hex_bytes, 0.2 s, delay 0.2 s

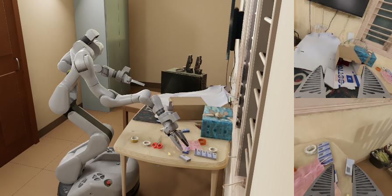R 226 830 1413, 54 67 -50, -67 -1 -74, 53. L -28 648 2096, 94 32 -11, -1 -30 -95, 119. Camera 894, 0 34 94, 100 0 0

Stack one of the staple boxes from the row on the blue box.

7D981783C7FB7F38158BF800800800800800800029
